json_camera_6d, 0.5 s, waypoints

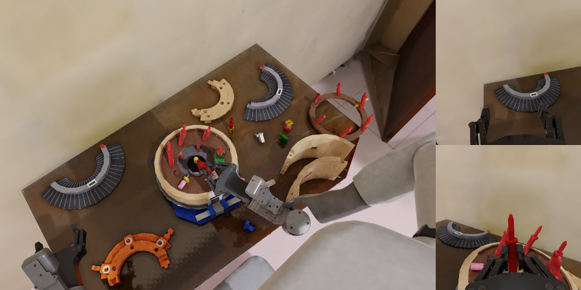R -30 58 786, -85 -51 13, 53 -83 20, 13. L -348 202 676, -50 -60 62, 86 -45 26, 72. Camera 901, 0 -48 -88
{"right": {"position": [-0.030, 0.058, 0.786], "rotation": [-0.007, -0.234, -0.972, 0.527, -0.827, 0.196], "gripper": 0.013}, "left": {"position": [-0.348, 0.202, 0.676], "rotation": [-0.120, -0.664, -0.738, 0.855, -0.446, 0.263], "gripper": 0.072}}

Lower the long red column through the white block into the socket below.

{"right": {"position": [-0.026, 0.065, 0.805], "rotation": [-0.005, -0.236, -0.972, 0.526, -0.827, 0.198], "gripper": 0.000}, "left": {"position": [-0.348, 0.202, 0.676], "rotation": [-0.119, -0.664, -0.739, 0.855, -0.447, 0.264], "gripper": 0.072}}
